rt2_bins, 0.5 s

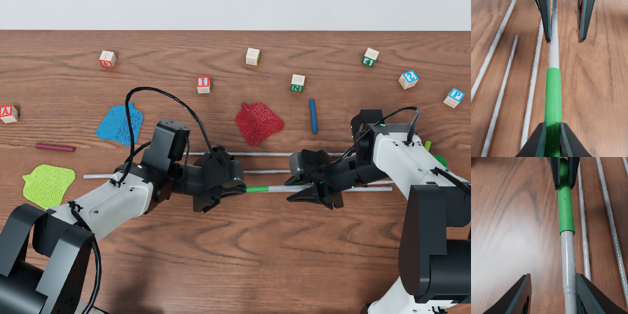R 275 -113 113, -9 82 -57, 100 7 -7, 31. L 279 -8 112, 3 -85 -52, -100 -6 4, 11. Camera 3 -16 893, 41 2 -91, 1 -100 -2

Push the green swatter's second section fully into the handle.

0 141 115 162 140 127 123 7 134 150 119 117 125 140 255
